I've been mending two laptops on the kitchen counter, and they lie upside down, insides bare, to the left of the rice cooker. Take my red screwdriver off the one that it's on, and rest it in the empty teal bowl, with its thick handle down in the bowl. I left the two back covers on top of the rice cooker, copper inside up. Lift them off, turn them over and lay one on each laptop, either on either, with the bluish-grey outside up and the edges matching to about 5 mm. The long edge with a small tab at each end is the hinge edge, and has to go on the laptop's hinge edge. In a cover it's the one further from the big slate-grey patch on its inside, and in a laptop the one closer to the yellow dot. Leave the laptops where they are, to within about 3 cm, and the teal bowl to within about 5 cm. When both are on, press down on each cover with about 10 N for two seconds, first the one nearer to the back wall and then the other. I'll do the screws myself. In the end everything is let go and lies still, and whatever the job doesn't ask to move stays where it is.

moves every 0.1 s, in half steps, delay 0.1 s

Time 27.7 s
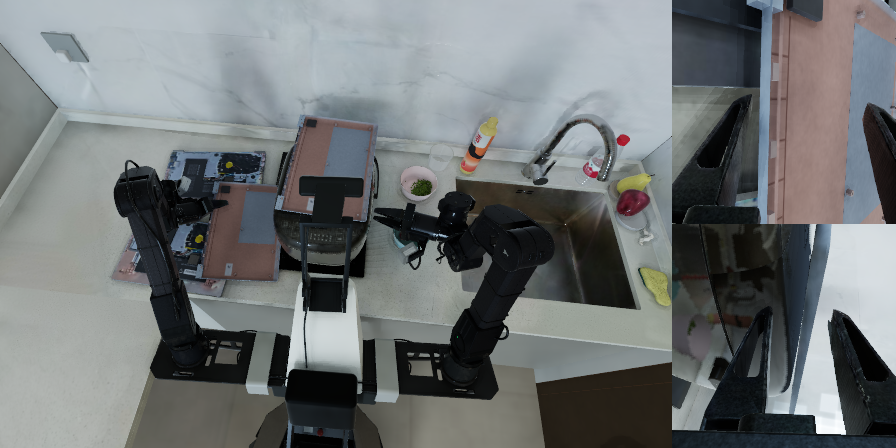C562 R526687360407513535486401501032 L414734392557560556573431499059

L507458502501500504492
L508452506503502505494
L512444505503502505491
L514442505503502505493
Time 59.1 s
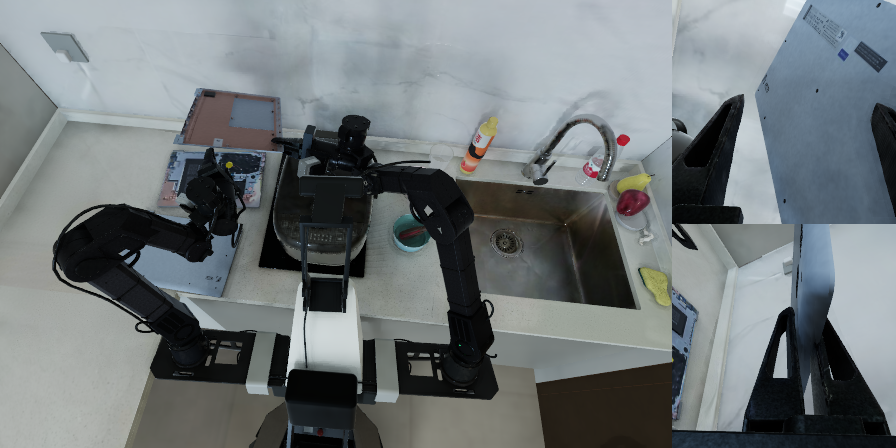C562 R463655389403493523517411543008 L432667385477514596469405507069

R463488526451518519493
R469484523452518521493
R474486521452520523493
R478484520453520525493
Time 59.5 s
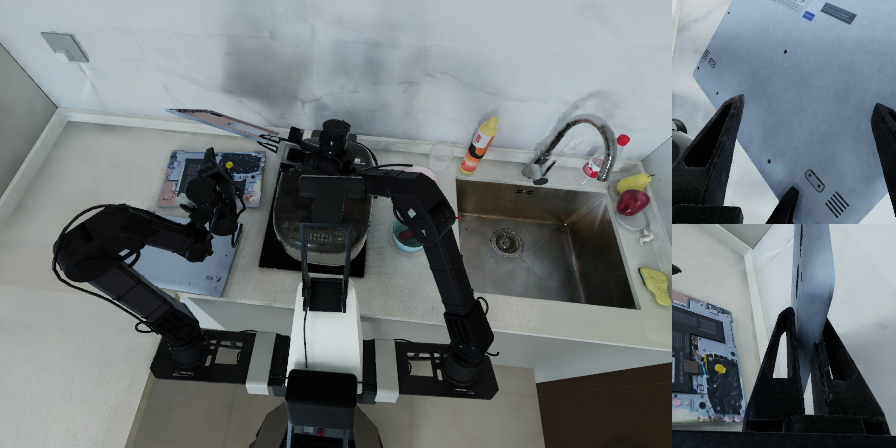C562 R456659395408497539532437570008 L432667385477514596469405507069

R484484519451518527493
R486484518452518529493
R488484518452520531493
R489484515453520533493
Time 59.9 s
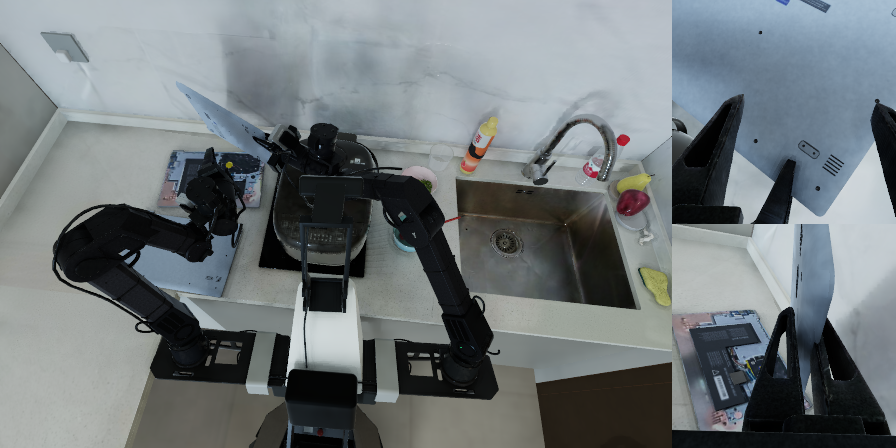C562 R453662400416501553551474582008 L432667385477514596469405507069

R491484513454520537493
R493480512456520538493
R495480512457522540493
R499478511457522542493
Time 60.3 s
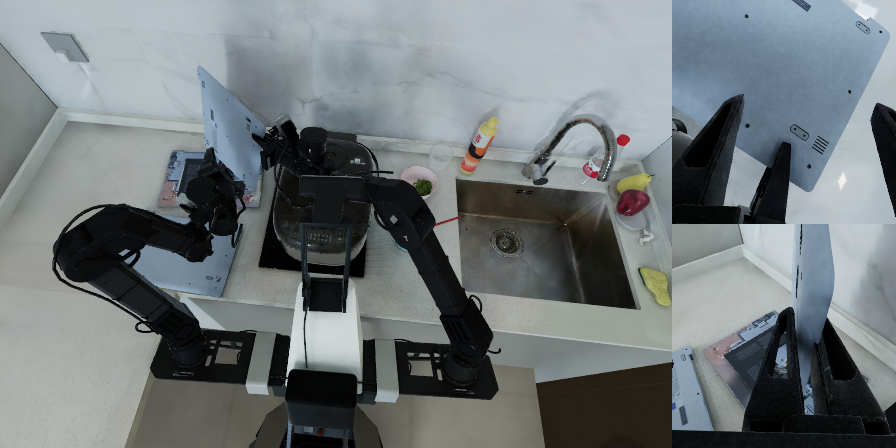C562 R452665404426506567566523572008 L432667385477514596469405507069

R500476506460522543493
R500476506462522543493
R501474504462522545493
R501474504463522549493
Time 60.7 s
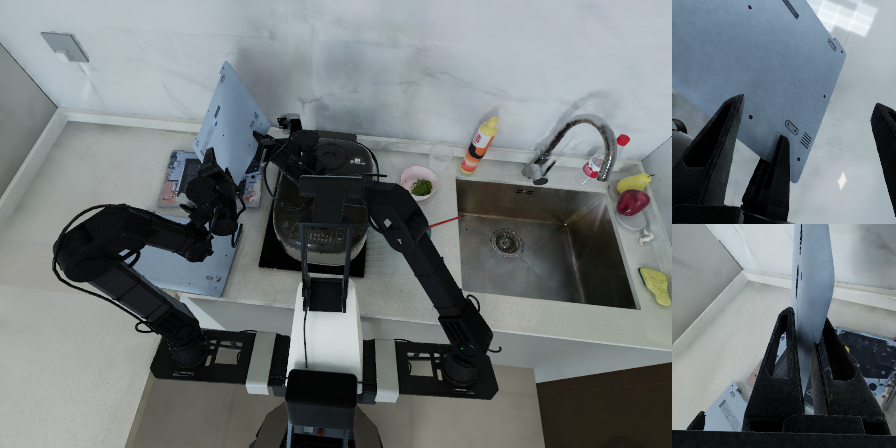C562 R452666406435510575566556550008 L432667385477514596469405507069

R505470503465524550493
R506470500467526550493
R507466496469524549493
R507464496472524551493
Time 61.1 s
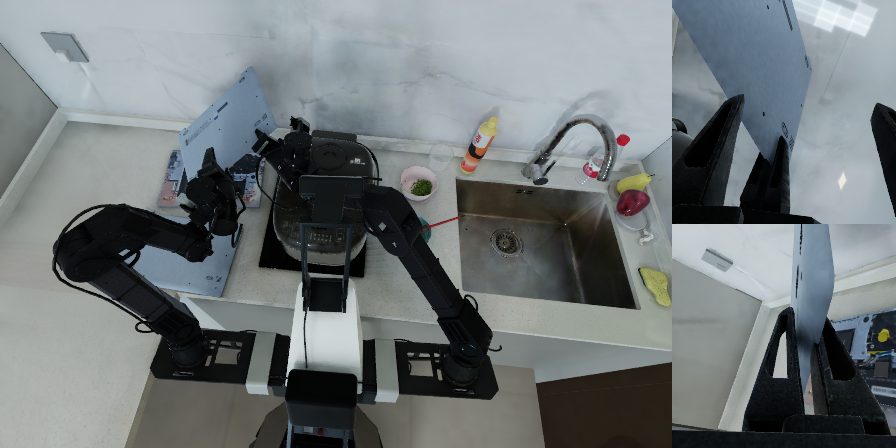C562 R454667407448514584547587515008 L432667385477514596469405507069

R505464497481518538493
R503466497490510525493
R501470498498504515493
R501470498502502510493
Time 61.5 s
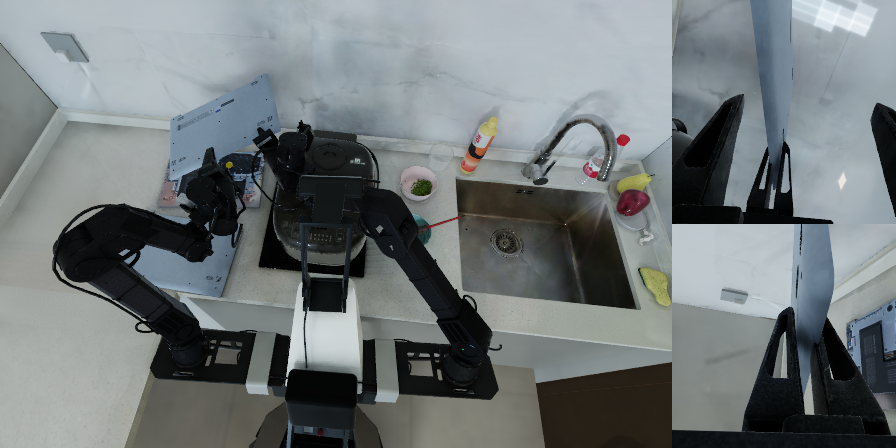C562 R455665406453516587533594501008 L432667385477514596469405507069

R501472498502502508493
R501472498502500508493
R500472498504500507493
R500470498504500507493
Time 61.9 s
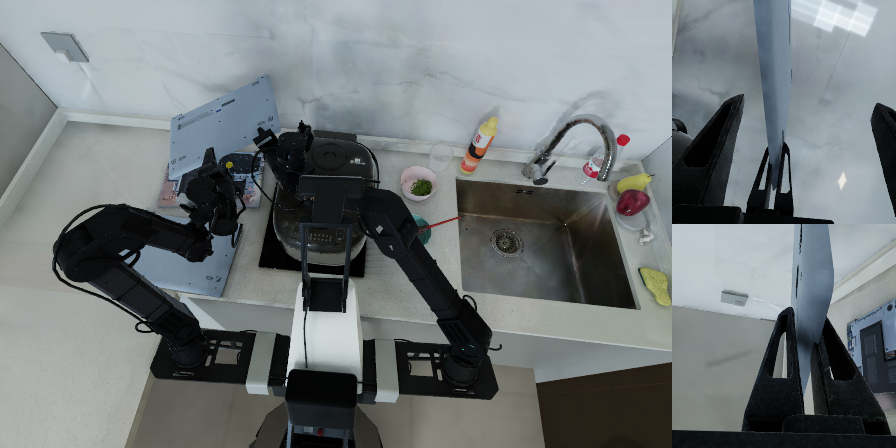C562 R455665406453516587533594500008 L432667385477514596469405507069

R502474500504500507493
R502482500
R502492501
hold
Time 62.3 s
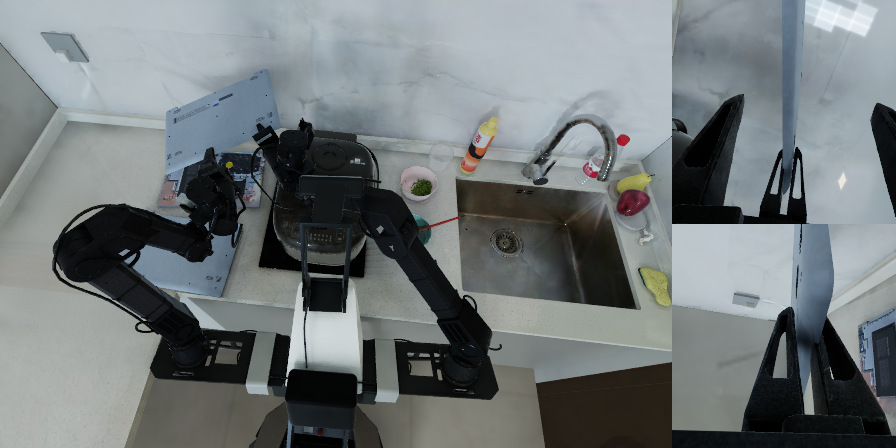C562 R455662406453513587530595502008 L432667385477514596469405507069

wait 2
L498506499499500504500
L495512495496500509500
R492514494496494499493 L490522492493498514500
R486526487493486496493 L485530489490496519500
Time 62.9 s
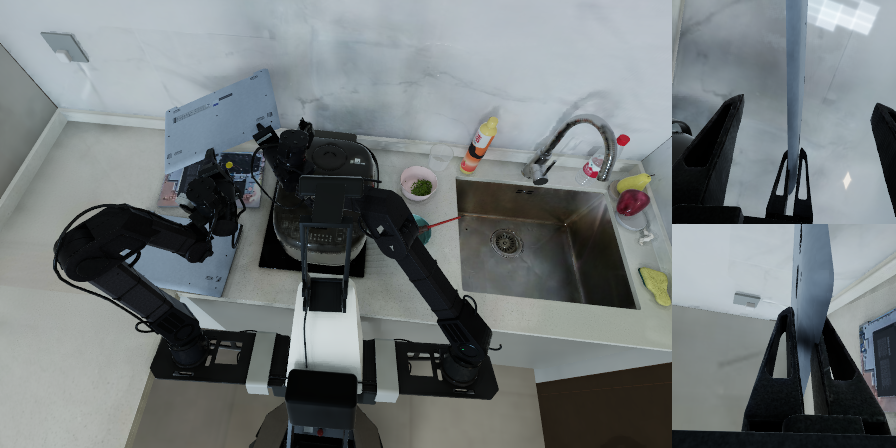C562 R455662406452513587529596502008 L432668384477515596472404508069

R489542488484484500493 L485526491492496518500
R499550494476486504493 L488520493495496514500
R500544506481498507493 L493512496498498507500
R497534511488508509493 L496508499
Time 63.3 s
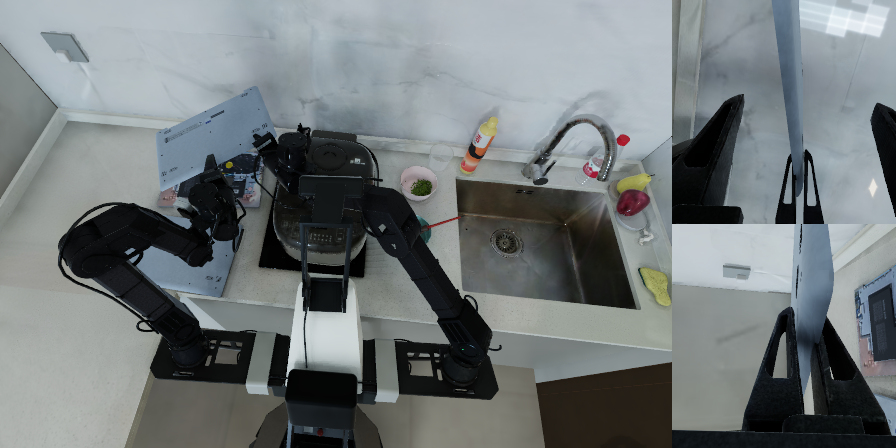C562 R452670404443522580526596492008 L430672383473517595482402512069

R491522506493516512493 L496502499
R490518501495518512493
R491506496498510507493
R495498497
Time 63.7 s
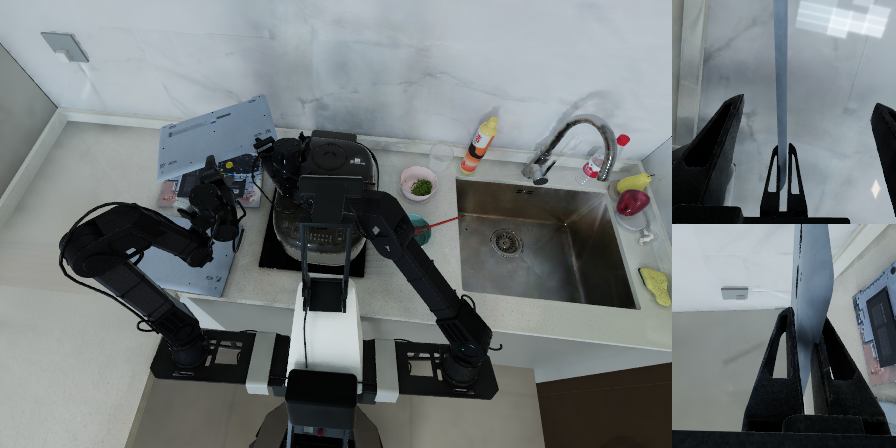C562 R451674404450522584519597486008 L430672383473517595482402512069

R500494500
R502494501
R502494501
R502494501
R500494502
R500496502
hold
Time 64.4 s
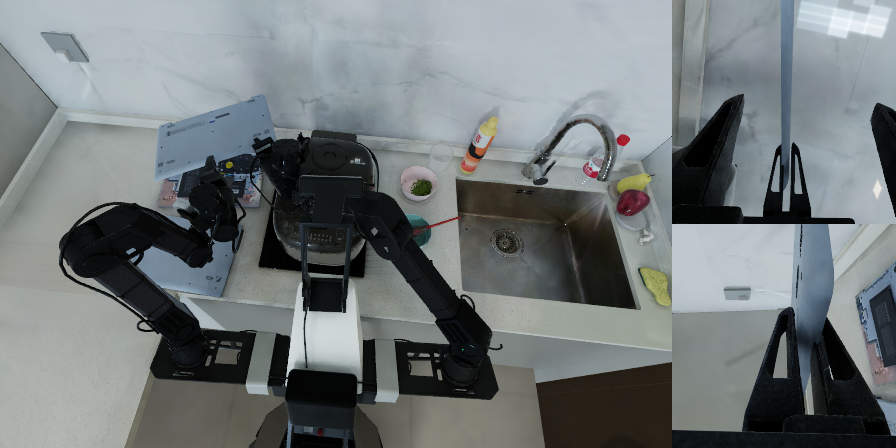C562 R451673405450521584518597486008 L430673383473517595483402512069

R500504498
hold
hold
hold
